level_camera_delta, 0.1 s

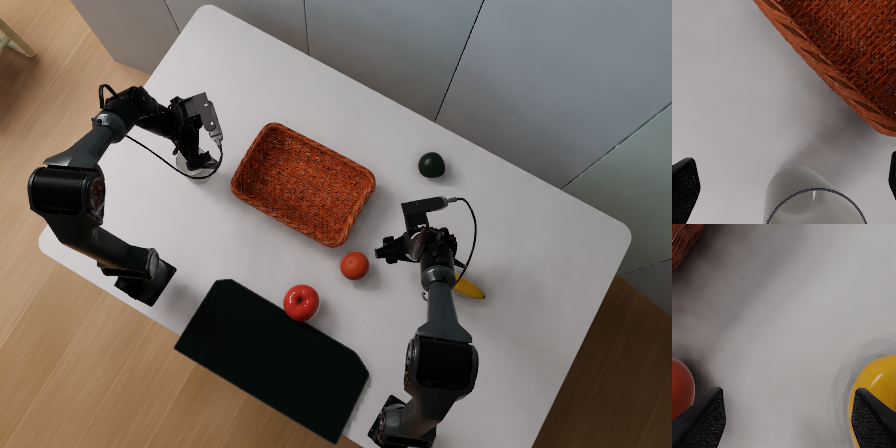R 148 1312 251, -15 96 22, 97 11 20, 70. L -277 1265 463, 39 92 1, 33 -13 -94, 99. Camera 1391, 0 98 22, 100 0 0

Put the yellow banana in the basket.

R528501480501476490501 L467500478509501498501
